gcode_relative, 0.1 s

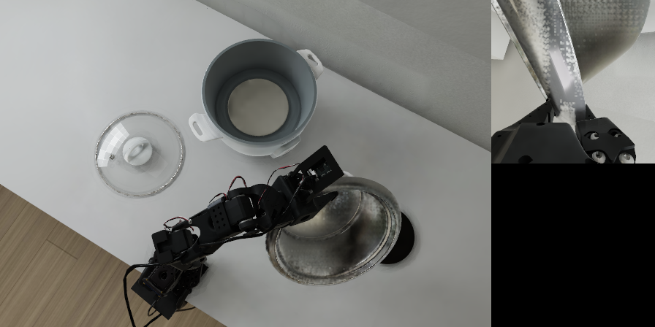R 236 -136 264, 72 -50 -48, 44 86 -24, 8. Camera 65 -112 891, 19 15 -97, 61 -79 0

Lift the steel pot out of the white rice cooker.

G91 G1 X-1.9 Y-5.7 Z-0.4 A2.1 B-2.2 C-2.8 S0.0
